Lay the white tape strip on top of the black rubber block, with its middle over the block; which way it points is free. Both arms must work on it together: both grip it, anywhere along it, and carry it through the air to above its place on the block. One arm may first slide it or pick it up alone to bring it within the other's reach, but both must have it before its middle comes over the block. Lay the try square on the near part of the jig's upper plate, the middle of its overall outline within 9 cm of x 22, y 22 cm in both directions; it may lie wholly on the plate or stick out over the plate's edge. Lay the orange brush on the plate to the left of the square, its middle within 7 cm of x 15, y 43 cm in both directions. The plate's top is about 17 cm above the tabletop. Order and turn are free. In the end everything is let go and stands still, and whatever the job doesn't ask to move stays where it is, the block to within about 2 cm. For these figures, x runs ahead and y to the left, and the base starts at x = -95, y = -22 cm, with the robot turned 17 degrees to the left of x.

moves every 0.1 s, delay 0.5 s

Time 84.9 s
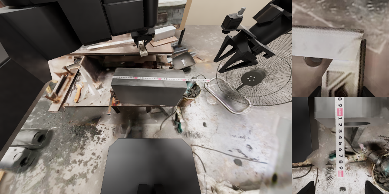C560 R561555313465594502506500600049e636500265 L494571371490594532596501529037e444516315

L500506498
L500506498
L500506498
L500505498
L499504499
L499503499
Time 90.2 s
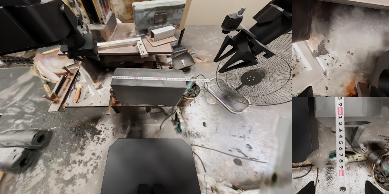C560 R561555313465594502506500600049e636500265 L439568336495596527599500516055e386510282

L478515493501499499500
L467521489499496499500
L476511494500496499500
L477512499500496499500
L474515505501496499500
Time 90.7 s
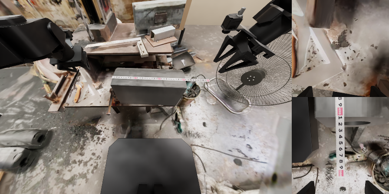C560 R561555313465594502506500600049e636500265 L429575331495596527599501517055e379513272

L463522502499494500500
L471514502499495500500
L473513505500495500500
L473517508501496499500
L466522506499494500500
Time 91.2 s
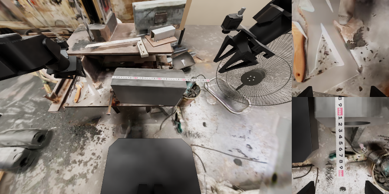C560 R561555313465594502506500600049e636500265 L419585328495597525598500518055e374516265

L469515505499494501500
L477512506500495500500e498508495
L482513505500496500500e499509497
L482513505501496500500
L485507509502497500500
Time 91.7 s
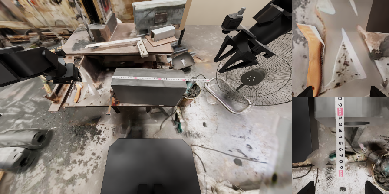C560 R561555313465594502506500600049e636500265 L409593329495597524598500521055e373518261

L488505508
L490505507
L492504506
L493504505
L493504505501498500500
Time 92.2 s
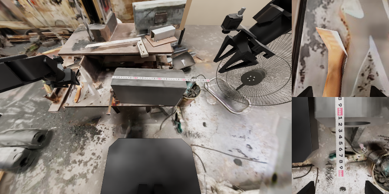C560 R561555313465594502506500600049e636500265 L401601330494597522597501526055e372521260

L494504505
L496502505
L499500504
L501499504
L501499504
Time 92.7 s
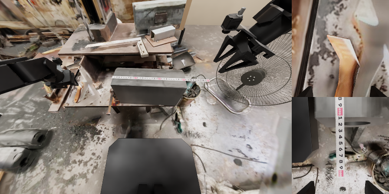C560 R561555313465594502506500600049e636500265 L396604331492597522596501528055e372522260

L501499504
L501499504
L501499504
L502499503
L501499502
hold
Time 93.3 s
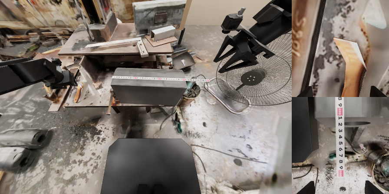C560 R561555313465594502506500600049e636500265 L395605331492597522596502528055e372523260

hold
hold
hold
L503506501
L505512502
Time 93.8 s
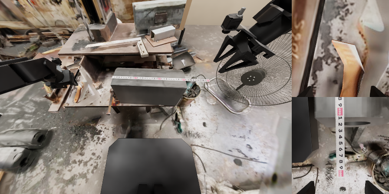C560 R561555313465594502506500600049e636500265 L395605332492597523596501529055e373523260

L505517500
L503517500
L501514499
L501511499499500500500
L500509499
L498509499
L498510498
L499510498
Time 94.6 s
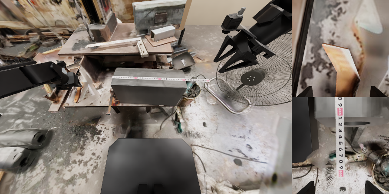C560 R561555313465594502506500600049e636500265 L397611333492597523596501529055e374526263

L499510498
L500507498
L499504498
L499502498
L499501499
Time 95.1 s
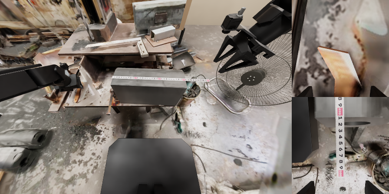C560 R561555313465594502506500600049e636500265 L398614333493597523596500528055e374528264

hold
L499501499
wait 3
L500501500500500500460
L500501500500500500460
L500501500500500500460
L499501499500500500460
L499497500500500500460
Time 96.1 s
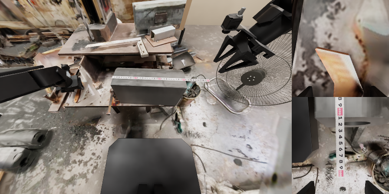C560 R561555313465594502506500600049e636500265 L398616333493597523596500529055e375528264

L499494499500500500460
L499482500500501500490
L500473499500503500490
L499457500502505501490
L495449497503505501490
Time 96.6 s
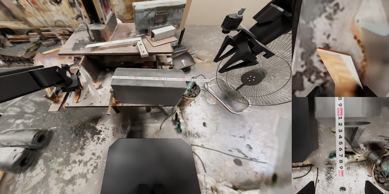C560 R561555313465594502506500600049e636500265 L398616333493597523596500528041e374527264

L501445502503507501490
L507445508503508501490
L514444515503510500490
L514445517503510501490
L514447523503511501490e502492505
L517450528503512500490e505494511
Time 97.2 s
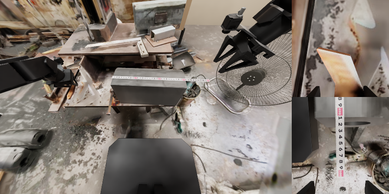C560 R561555313465594502506500600049e636500265 L397600332494598520597501524041e373521260

L521457538504513499490
L516459543504514500490
L505472530504507501490
L497485515503500501490
L495494503
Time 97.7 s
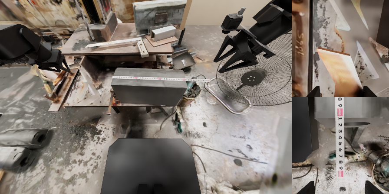C560 R561555313465594502506500600049e636500265 L404577339499598520600500506041e373515261

L495495501
L495494501
L496494501
L498495501
L498496501
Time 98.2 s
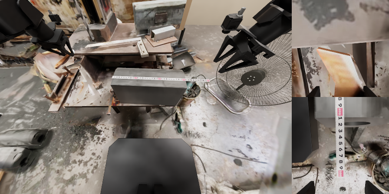C560 R561555313465594502506500600049e636500265 L410569350503598521600499493041e376514268

L499497500
L499498500
L499498500
hold
hold
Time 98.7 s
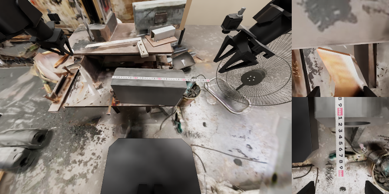C560 R561555313465594502506500600049e636500265 L409568350502598522600500493041e376513268

hold
hold
hold
L500500506
L501500512
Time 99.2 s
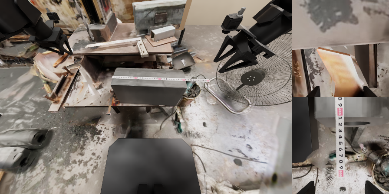C560 R561555313465594502506500600049e636500265 L409567350502597523600500493041e377513268

L503501526
L507501537
L508502533
L504502532e519493527
L502503535e522492529
L505504538
L507507528
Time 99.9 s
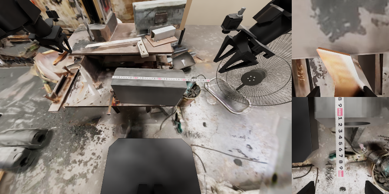C560 R561555313465594502506500600049e636500265 L408567357502597523600500493041e379513272

L503510521
L501511518
L503512518
L506513515
L505513512e515497514
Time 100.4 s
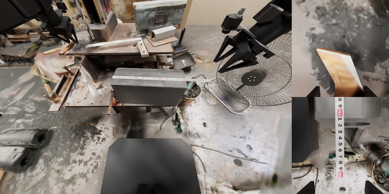C560 R561555313465594502506500600049e636500265 L411566373501597524600500493041e388511285

L503512507e512495510
L502510504
L504508505
L506512504
L507514504
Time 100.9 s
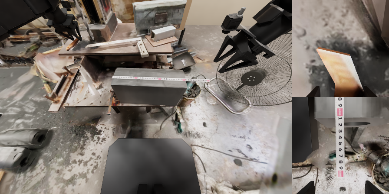C560 R561555313465594502506500600049e636500265 L410568380502597524600499494041e394512291

L507515502
L506513501
L507513499
L507513499
L507513498
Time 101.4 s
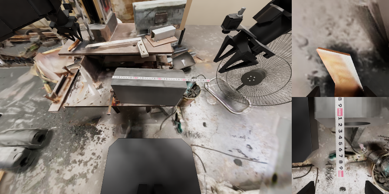C560 R561555313465594502506500600049e636500265 L409569382501597525600501494041e396511293

L507513498
L507513498
L505510499
L503505500
hold
hold
